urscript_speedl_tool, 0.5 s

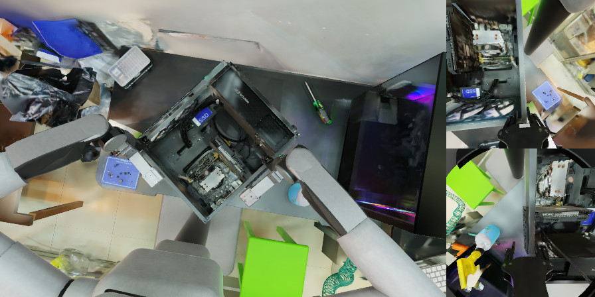R 156 843 -13, -2 100 -4, -64 2 77, 51. L -265 849 46, 4 100 -9, -75 -3 -66, 24. Camera 1028, 0 100 6, 100 0 0

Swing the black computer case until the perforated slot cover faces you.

speedl(in_tool([0.098, -0.026, 0.002, 0.01, 0.08, 0.28]), a=5) # right
rq_move(79) # right
speedl(in_tool([-0.066, -0.055, -0.010, 0.02, -0.08, 0.35]), a=5) # left
rq_move(170) # left
